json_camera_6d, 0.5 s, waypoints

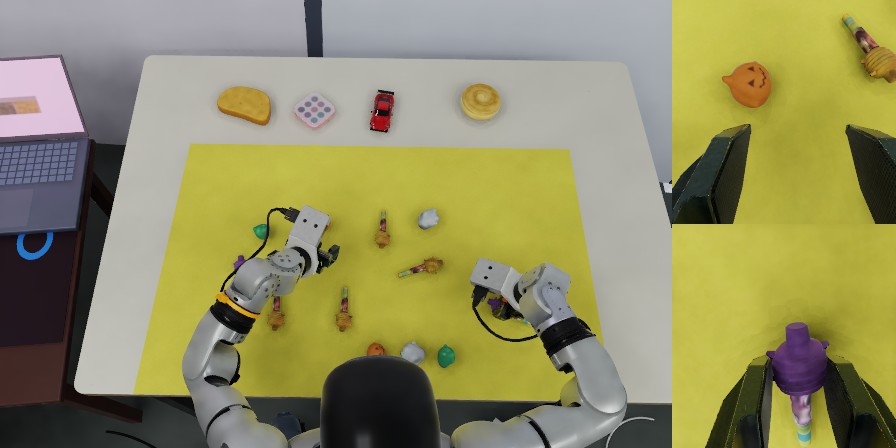R 298 152 986, -16 36 92, 49 -78 39, 26. L -24 33 982, 37 -27 89, 88 40 -25, 51. Camera 972, 0 -43 -90
{"right": {"position": [0.298, 0.152, 0.986], "rotation": [-0.860, -0.508, 0.052, 0.486, -0.782, 0.390], "gripper": 0.026}, "left": {"position": [-0.024, 0.033, 0.982], "rotation": [0.294, -0.875, -0.385, 0.881, 0.404, -0.247], "gripper": 0.051}}

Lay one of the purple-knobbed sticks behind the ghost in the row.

{"right": {"position": [0.299, 0.152, 0.986], "rotation": [-0.859, -0.509, 0.052, 0.487, -0.782, 0.389], "gripper": 0.000}, "left": {"position": [-0.036, 0.006, 0.997], "rotation": [0.248, -0.899, -0.361, 0.924, 0.331, -0.190], "gripper": 0.052}}
